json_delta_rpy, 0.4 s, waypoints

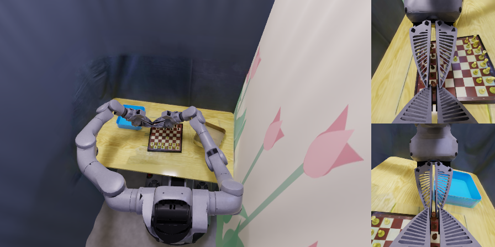R 610 178 102, 11 80 -59, 98 -1 17, 17. L 612 198 86, 14 -61 -78, -98 1 -18, 8. Camera -187 -29 1333, 55 -1 -83, 2 -100 3

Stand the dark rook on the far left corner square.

{"right": {"position": {"x": -0.7, "y": -5.9, "z": 3.9}, "rotation": {"roll": 0.0, "pitch": 0.1, "yaw": 0.0}, "grip": 0.16}, "left": {"position": {"x": 0.7, "y": 1.8, "z": 1.0}, "grip": 0.02}}
